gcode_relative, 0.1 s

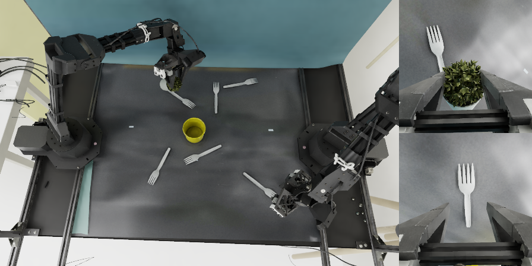R -170 -269 69, 12 18 -98, -79 61 1, 45. L 211 94 122, -45 -3 -89, -69 64 32, 40. Camera -307 -13 951, 36 1 -93, 3 -100 0

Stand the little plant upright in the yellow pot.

T1 G91 G1 X0.0 Y0.0 Z0.0 A0.0 B0.0 C0.0 S44.4
T2 G91 G1 X-8.4 Y-18.4 Z7.3 A-5.8 B2.9 C-4.4 S0.0
